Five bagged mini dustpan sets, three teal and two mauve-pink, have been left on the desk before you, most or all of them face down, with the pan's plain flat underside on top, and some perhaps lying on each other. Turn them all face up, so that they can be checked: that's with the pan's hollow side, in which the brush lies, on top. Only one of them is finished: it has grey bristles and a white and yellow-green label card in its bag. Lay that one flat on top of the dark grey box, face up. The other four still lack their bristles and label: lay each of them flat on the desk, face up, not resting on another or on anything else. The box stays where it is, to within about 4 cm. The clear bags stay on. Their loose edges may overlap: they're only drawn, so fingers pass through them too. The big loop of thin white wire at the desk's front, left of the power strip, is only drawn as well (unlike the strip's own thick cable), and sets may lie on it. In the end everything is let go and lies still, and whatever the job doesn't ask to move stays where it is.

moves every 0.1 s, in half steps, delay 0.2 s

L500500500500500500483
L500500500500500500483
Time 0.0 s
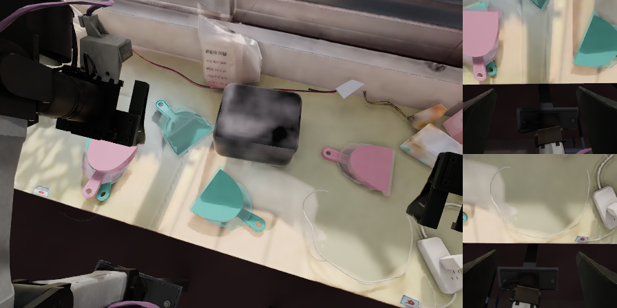C565 R583602274514588546596500470087 L450603312513588545597499475087

L489510499500500500491
L479520497500502500500
L460534496
L448538491508506500500
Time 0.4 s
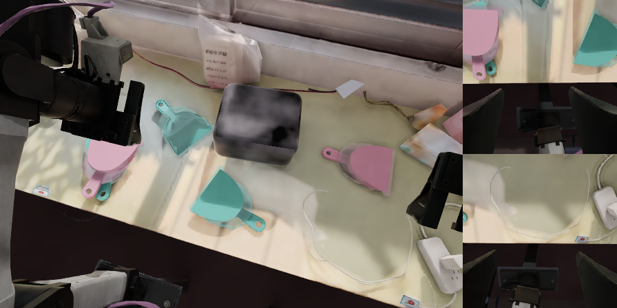C565 R583602274514588546596500470087 L449605312512589543597498476071

L462522489510510499500
L463522487510512499500
L461530492512512497500
L460532490508512498500
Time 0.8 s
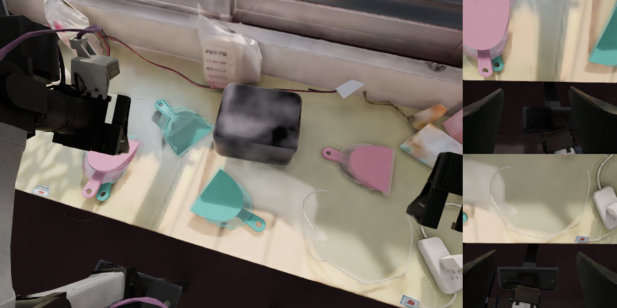C565 R583602274514588546596500470087 L440613311511590543597499477071

L459534492508514498500
L455538495510514499500
L459532494510512499500
L461534494510514499500
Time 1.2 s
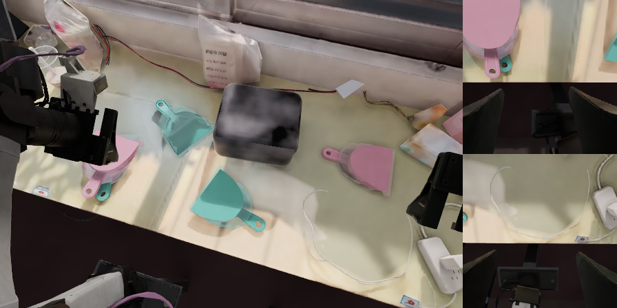C565 R583602274514588546596500470087 L432621309512590543597498477071

L458538497512514499500
L460540496512512499500
L462544496510514499500
L462548498510514499500
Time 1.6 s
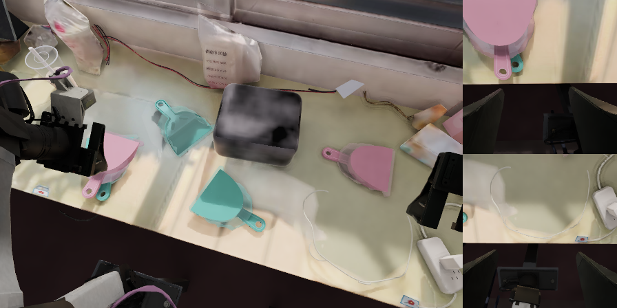C565 R583603274514588546596500470087 L423630308513589543597498476071

L460556498510512499500
L475540500508512500500
L476544502508512498500
L472546505508510498500
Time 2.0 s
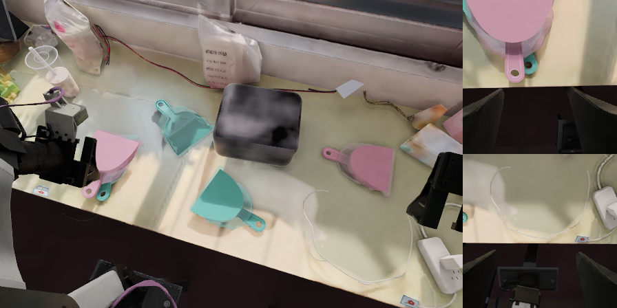C565 R583603274514588546596500470087 L415639306514588545596499474071

L469550502505508497500
L480540501505510497500
L485530504508510498500
L487524506508508498500
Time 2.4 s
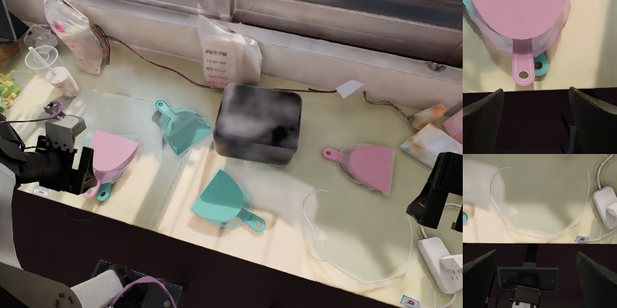C565 R583603274514588546596500470087 L410648305514588545596498472071

L487522506506506498500
L489518505505506497500
L491516506505506497500
L493512506506506498500
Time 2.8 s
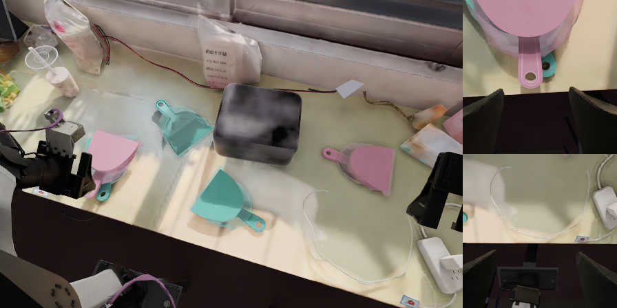C565 R583603274514588546596500470087 L407652305515588545596499470071

L496512507506506498500
L495512505506504498500
L493512506505504497500
L497508505505504497500
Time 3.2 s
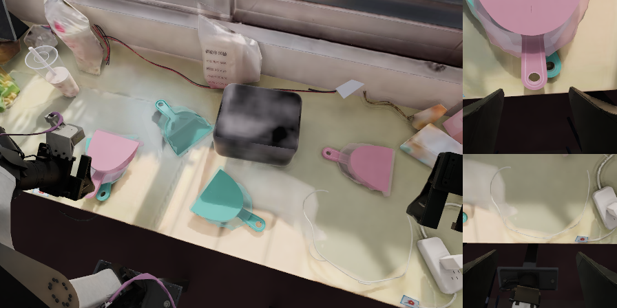C565 R583603274514588546596500470087 L406655305515588545595499469071

L500504506507504496500
L502500508508504498500
L502498508508502498500
L502496508506502498500
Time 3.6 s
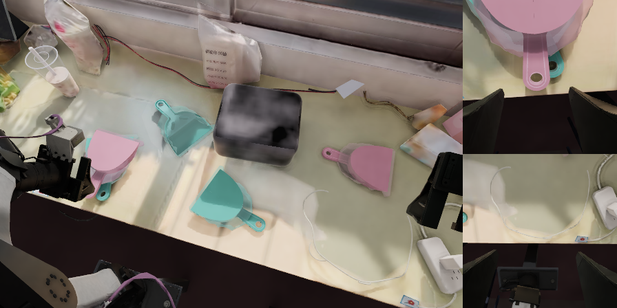C565 R583603274514588546596500470087 L405656304516588545595498469071

L502496508506502498500
L502496508506502498500
L502496508506502498500
L502496508506502498500
L502496508506502498500
L502496506506502498500
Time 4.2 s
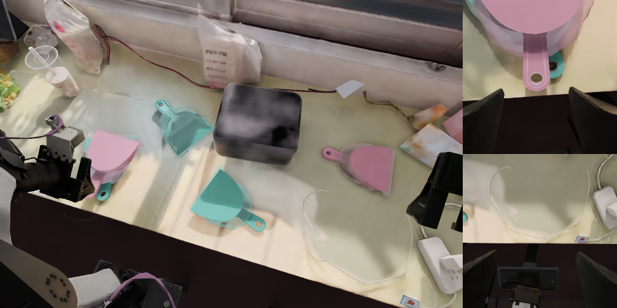C565 R583603274514588546596500470087 L405656304516588545595499469071

L501496504
hold
hold
hold
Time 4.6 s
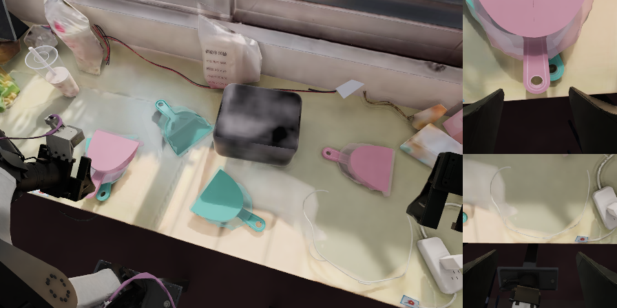C565 R583603274514588546596500470087 L405656305517587547595498469071

L498508501
L498518501500500500500
L501536498496500499500
L501550498494500500500
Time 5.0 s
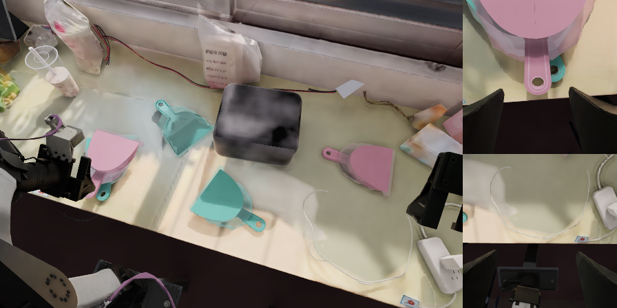C565 R583603274514588546596500470087 L405657305517586547595499468071

L503556495491500498500
L505552495491500498500
L501538496492498500500
L501526496494498500500
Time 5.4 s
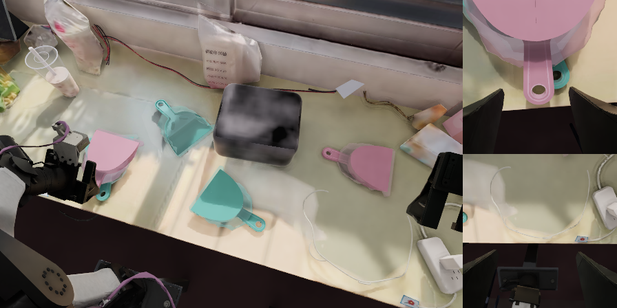C565 R583603274514588546596500470087 L405664306517587547595499468071

L501520496494498500490
L501520496494498502490
L501516496494498502460
L501512496494498500460
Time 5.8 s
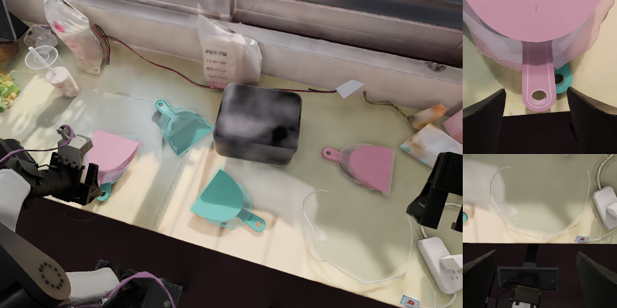C565 R583603274514588546596500470087 L405667305517587547595498468064

L501510498494498500460
L501508498494498500465
L501508498496498499465
L501508498496498499465
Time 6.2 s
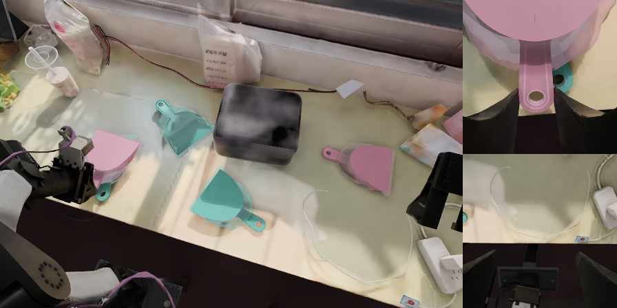C565 R583603274514588546596500470087 L405668305517587546595498469036

L501484498
L501458498
L509430502495498495490
L509408512496498493490
L502408522
L510404528506496498490
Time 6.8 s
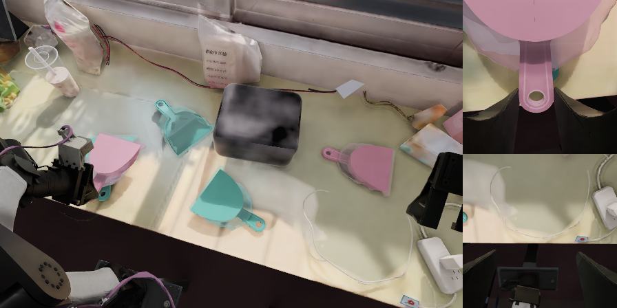C565 R583603274514588546596500470087 L408664302523589540595490469036

L528404521504496491490
L537398521503496487490
L525414524508496492490
L535420524508496490490
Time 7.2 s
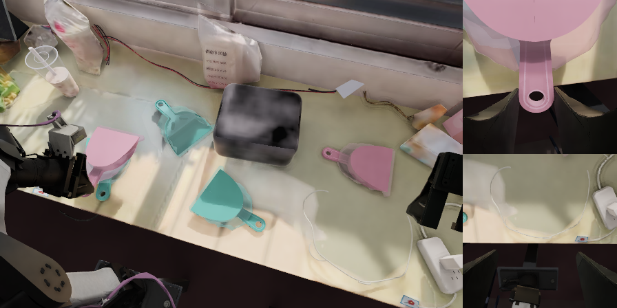C565 R583603274514588546596500470087 L411653302527589536594483471036

L553420519502494485490
L553424519502496485490
L561428521501494481490
L571434516500492477490
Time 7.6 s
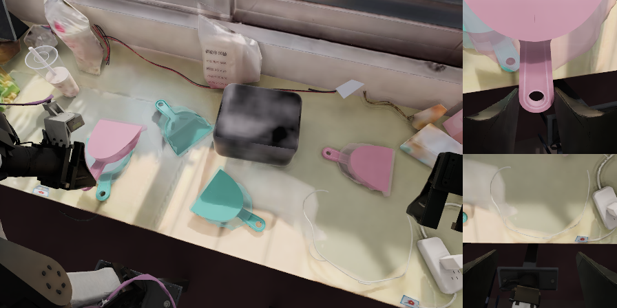C565 R583603274514588546596500470087 L417643303534588534593475472036

L556448516501494481490
L558448516501492479490
L568442513498492478490
R500500500500500500495 L584438513497492472490
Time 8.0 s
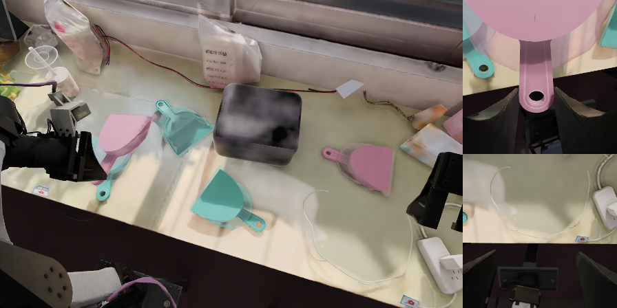C565 R583603274514588546596500470087 L426638304542585532590465475036

R500500500500500500495 L589436514496492470490
R493502506503502512500 L590434513496490468490
R487504512506504523500 L592434513495490466490
R475508521512506536500 L594434510495490466490
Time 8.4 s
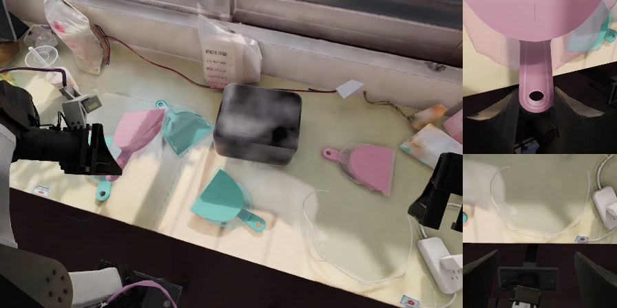C565 R583603274514588546596500471083 L438633305552581528585452479036

R465510530514508546500 L595436508493490465490
R453512540516510554500 L595436506493490465490
R446512547517510556500 L596436503493490465490
R445512550517512557500 L595442506493490465490
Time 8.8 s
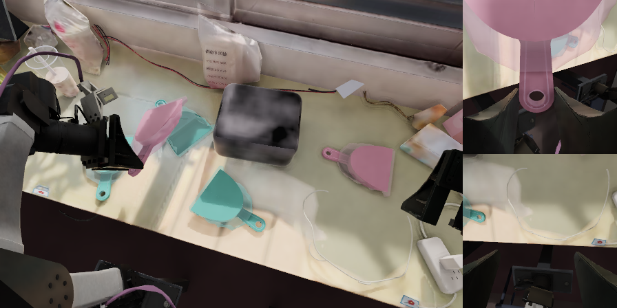C565 R580604276502587549594516469083 L451628306564573524577438486036

R444510548518512559500 L597446499490490463490
R444508546516512560500 L597456493485492460490
R441504543516512560500 L596460489481492460490
R440500541516512560500 L596462489479492460490
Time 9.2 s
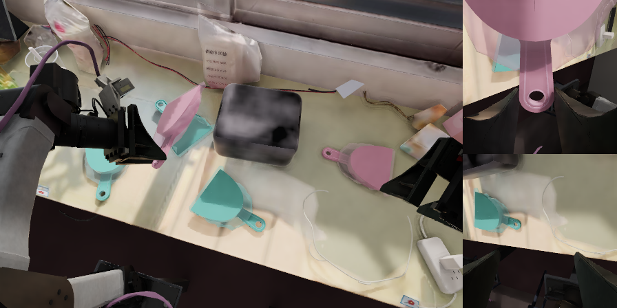C565 R573608284483581556585541467083 L465622308573564525568427489036

R438498539516512562500 L596462487477492461490
R435492536518512561500 L595464483475492461490
R432486531518510559500 L592466480471492460490
R431484527516510562500 L589468478469494461490
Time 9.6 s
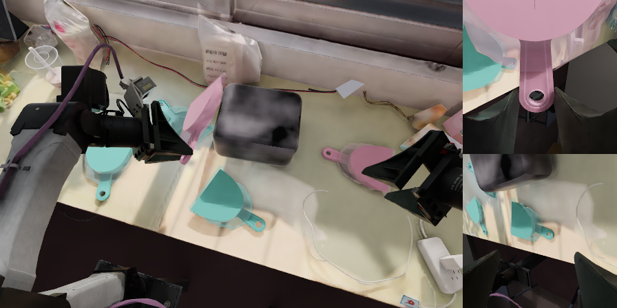C565 R567612292467570564568564465083 L479620310582551526554416492036

R429484527515506562500 L587470479467494461490
R424486526511506563500 L587472479465494464490
R422486525507506564500 L586474479462494465490
R414488525505506565500 L582476480462494467490
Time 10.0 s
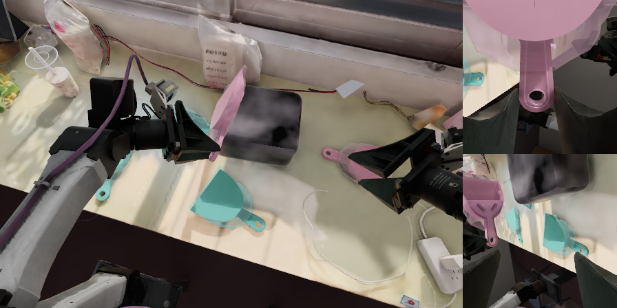C565 R561614300456551574548583471083 L494618311590536526538408496036

R411488524502506564500 L575478486463492469490
R428490511494504553500 L552484492465492478490
R440492508490504548500 L543490499469490483490
R449488511496504538500 L541496506474490488490
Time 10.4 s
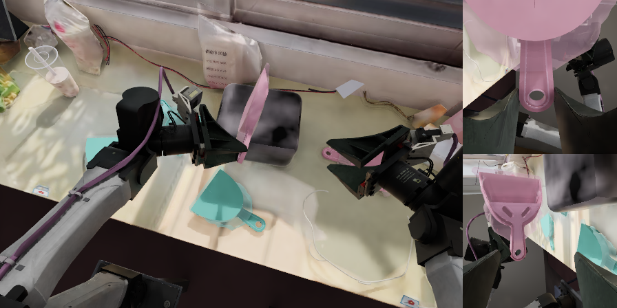C565 R549615308448531579526595480083 L507615308595521522520402503036

R452492513497504534500 L541500508478492489490
R466498511493506527500 L534502510481492493490
R474500513492506523500 L528502511486492493490
R481504513494506518500 L525500510488492493490
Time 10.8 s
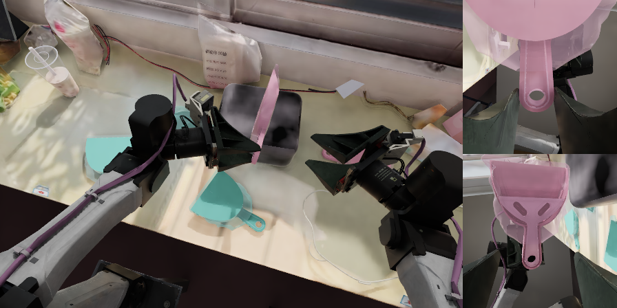C565 R540614310443520580509598482083 L513614308596515522512401512036

R481506513496506516500 L523500508490494494490
R483510513494504516500 L521502509491494496490
R485508512495504514500 L521502509493494496490
R487508512495504514500 L521500509493494496490
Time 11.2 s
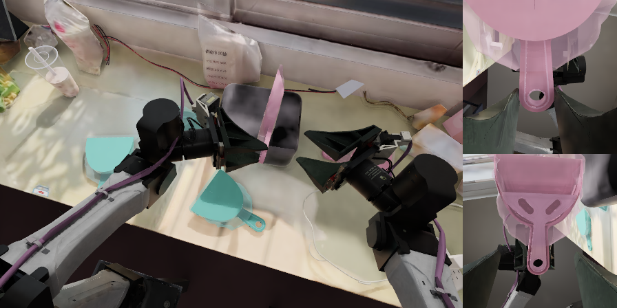C565 R537614311443516580502598482083 L517613308597512522509402516036

R487508512497504511500 L519502507493494496490
R490506509496504509500 L515500509493494498490
R493506506495504505500 L510502508496494499490
R497504503 L508500508496494499490
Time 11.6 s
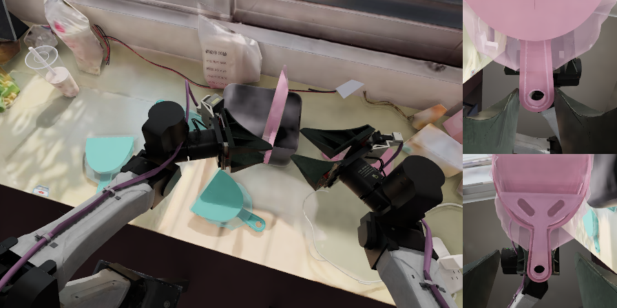C565 R535614313443513581496598482083 L519613308597510522506402517036

R499502502 L508500508498494501490
R499502502 L508500506
R496502501 L508500506
R496502501 L506500507
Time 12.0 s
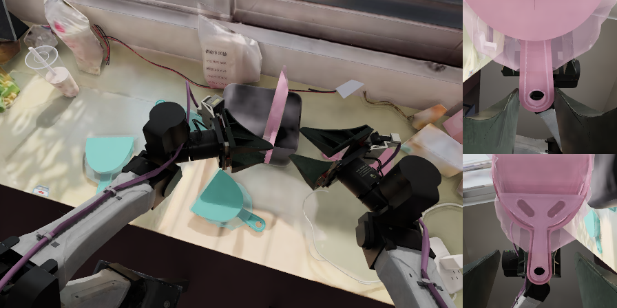C565 R535615313443513581495598481083 L519613308597510523506402519036

R496502501 L508500506
L508500506
R496502501 L506500507
L506500507
L508500506
L508500506
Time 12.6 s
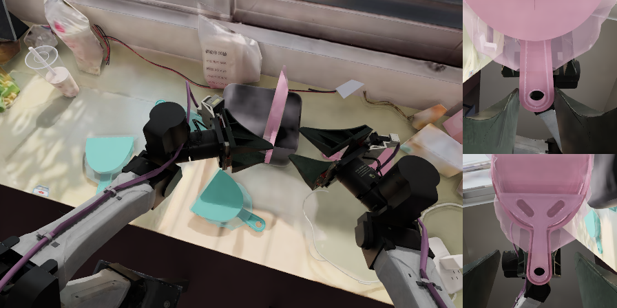C565 R534615313444513582495598480083 L519613308597510523506402519036

L508500506
L508500506
R489500505 L503500503
R477500508502500501500 L498500501
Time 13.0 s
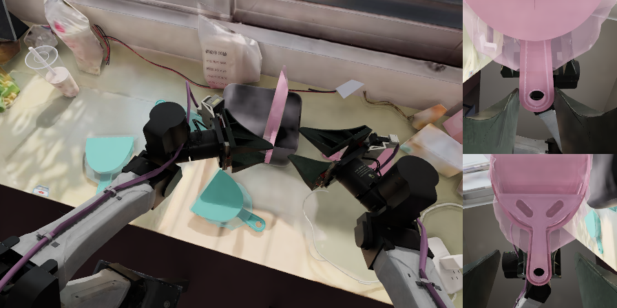C565 R534615313444514582494598480083 L519614308597510523506402519036

R459500515502502501500
R446502523501506502500
R448504524501508502500 L498494501
R459504525501510502500 L498494501
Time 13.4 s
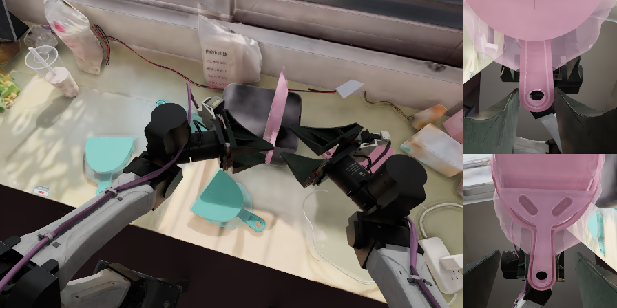C565 R528615314443512581495598482083 L520614308597511524506402519036

R477502523498510501500 L498494501
R488502518498508501500 L498494501
R500496515500506500460 L500494500
R503494512500504500460 L499494498
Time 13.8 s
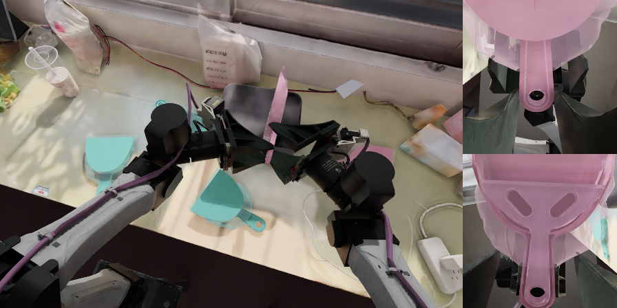C565 R520616317444511582494598482083 L520614308597511524506402519036

R503492510502502499460 L499494498
R502490508502502499460 L499494498
R502490506502502499465 L499494498
R502490506502500499469 L499494498
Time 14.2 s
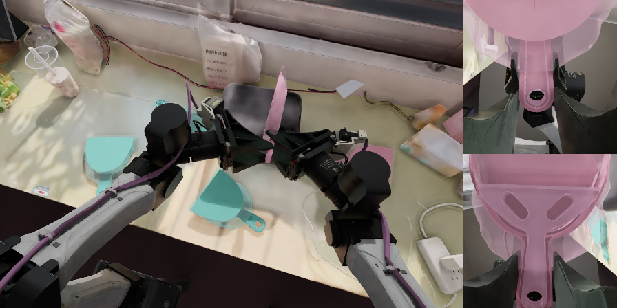C565 R520616318445512583494598481034 L520614309596511524506402520036

R502490506502500499469 L499494498
R502490506502500499469 L499494498
R502490506 L499494498501500498535
R502490506 L499494498501500498535
R507486504 L492496500500500500529
R515478500 L486502504
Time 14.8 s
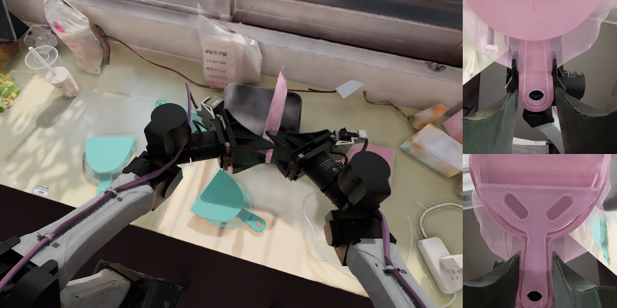C565 R520617318445513583494598481032 L519614308596510525506402519054

R530472490501500487490 L458510507501500512500
R542466480500500477490 L431516514504498524500
R538458480509500479490 L445502511513502517500
R533466477509500473490 L446488506527508518500
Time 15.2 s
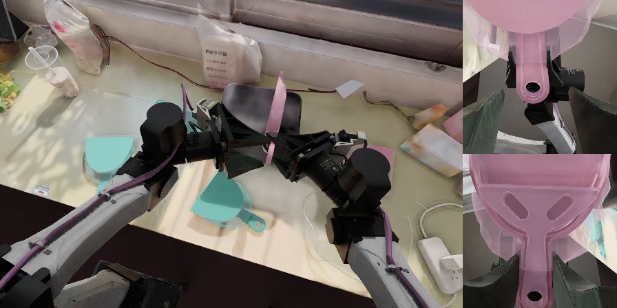C565 R521618317445519581495597474032 L515616309595517526510404526070

R526468472506498467490 L438492502527510524500
R525464471507498465490 L433498505528508526500
R525470471509500463490 L431496506536510526500
R521470472508500459490 L427502505537510530500
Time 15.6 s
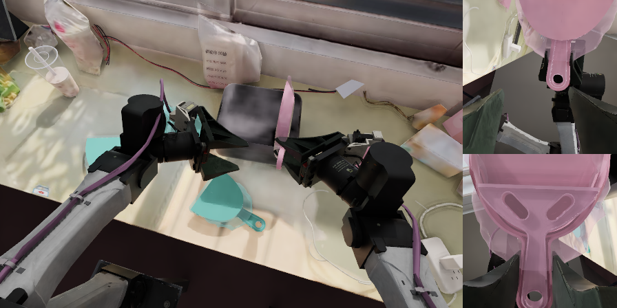C565 R526617313448531580507595468032 L504620309591532526524407529070

R522470475508500461490 L431504506534510528500
R523472477508500459490 L430504510537510530500
R520472476507500457490 L425510512535510532500
R519468476510500460490 L427514515533508532500
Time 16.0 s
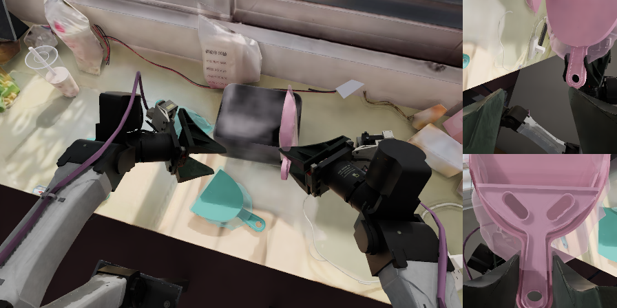C565 R528618307453544576523590463032 L492624307585545526539411525070

R517466477512498460490 L424518518532508535500
R516470473510498458490 L420524517526508536500
R514474476508498461490 L422524519524506535500
R517480477508498461490 L421528521522506537500
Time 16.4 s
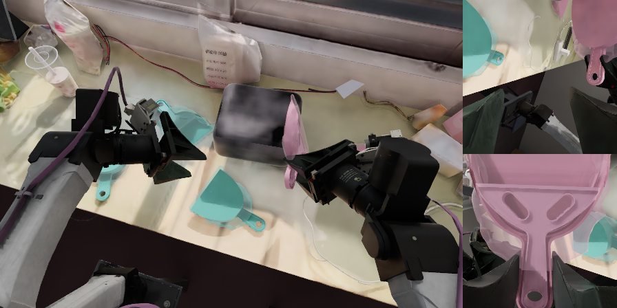C565 R531619303462556573539582457032 L480626306578556529553417518070

R519486476506498459490 L416532518519506539500
R519490476506500461490 L420530517516506537500
R520494476506500461490 L415532516516506537500
R522500473504500460490 L411532515515506540500
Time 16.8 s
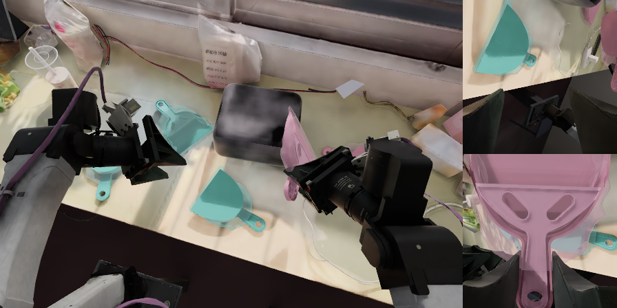C565 R532622298472566569554571454032 L468630305567567533567427513070

R520504474502500462490 L415530514512504538500
R522514475502500460490 L415530514512504538500
R524524473500502461490 L410532512510504539500
R525530471498502463490 L415530508508504537500
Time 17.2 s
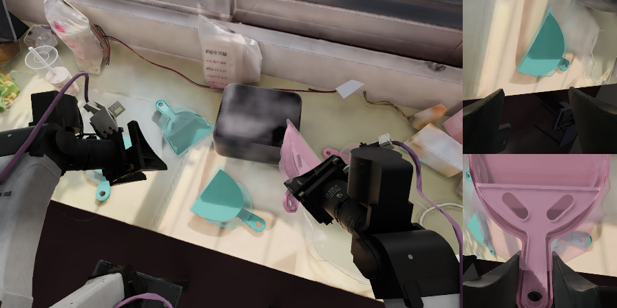C565 R533626293483573566566558453032 L456635306553576537580440509070

R528548464494502462490 L415534506508504537500
R528560464494504460490 L412540505508504537500
R528560464492504461490 L414544502505502536500
R528562466494504460490 L418554495503502534500
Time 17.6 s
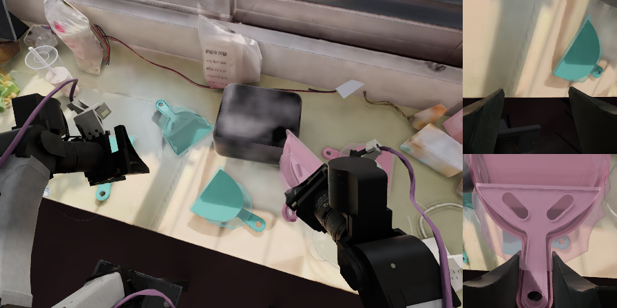C565 R534632289495577564576544452032 L443639306538583541589456507070

R531564469494504462490 L420558494503502534500
R531572467494504462490 L419560492503502534500
R526546481499504471490 L442544491500502525500
R524548481499504471490 L444542490500504525500
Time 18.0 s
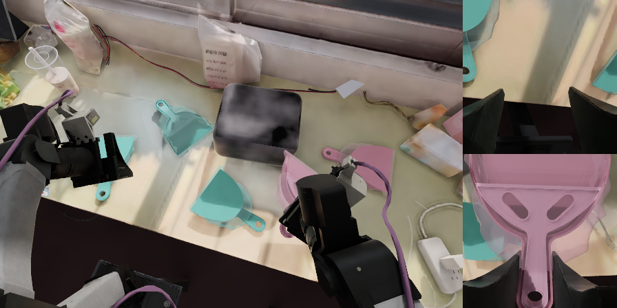C565 R536644283509581558583527450032 L431647307522586545596472506070

R523552484499504473490 L443544495502502524500
R523562477497504472490 L440546493500502523500
R524550481496506478490 L454540490498502517500
R521538486499506482490 L463534491498502515500
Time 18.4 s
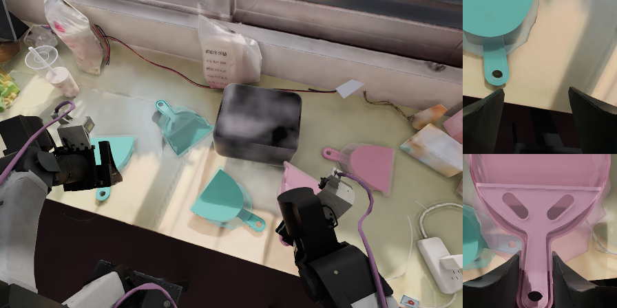C565 R537652280519580557586515451032 L422653307511587547599485506070

R518532491500506484490 L469532492497502511500
R516532490500506485490 L471530493496502509500
R516530490501506487490 L474528495498502509500
R516524492501506487490 L478528495498502507500
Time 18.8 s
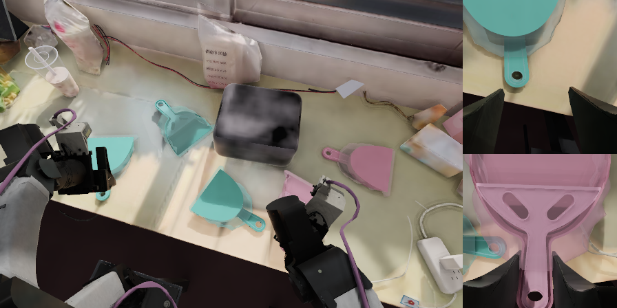C565 R539658278525580555587506450032 L416657306503587548600493506070

R515520494501504489490 L481526493495502503500
R513520494499504490490 L482524494495500503500
R514520492499504490490 L482526494495500503500
R512520491499504490490 L484530494495500503500
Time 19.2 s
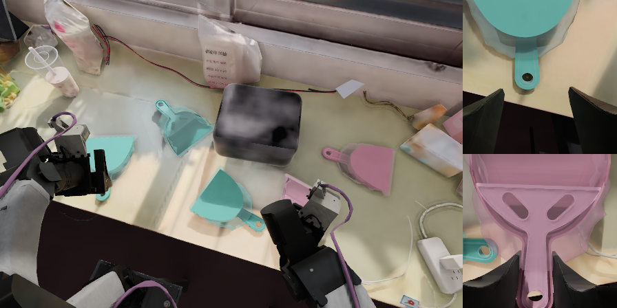C565 R539662277529579554587502450032 L413658306500587550600497506070

R512516493502504493490 L488528493
R511510495503504495490 L492524494494502500500
R512506497503504495490 L495522495495502497500
R512504497503504495490 L495520495
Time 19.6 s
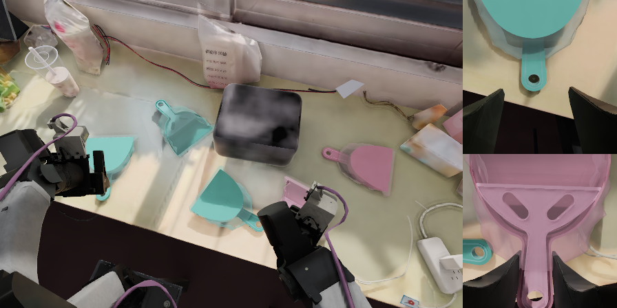C565 R540664276531579553587500450032 L412659306497587550600500506070

R512504497503504495490 L497520495495500497500
R512504497503504495490 L499520496495502497500
R512504497503504495490 L499520496495502497500
R510504497503504495490 L499520496495502497500
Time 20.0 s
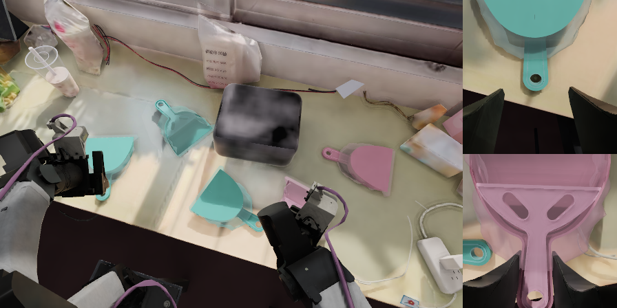C565 R540664276531579553587500450032 L411659306497587550600500506070

R507502496 L499520496495500497500
R504500499 L499520496
R504500499 L499518496495500497500
R504500499 L499518496495500497500
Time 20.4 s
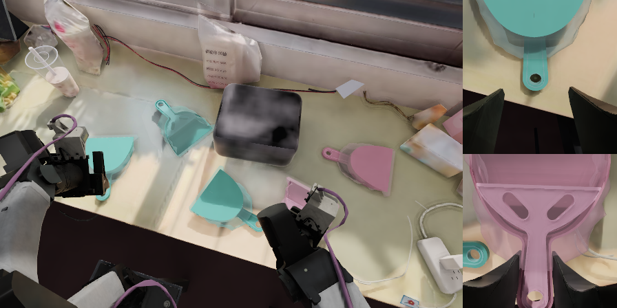C565 R541665276533578553586499449032 L411659305497587550600500506070

R504500499 L498518499
L498518499
L499518498
L499518496
L499518496
L499518498
L499518498495500497500
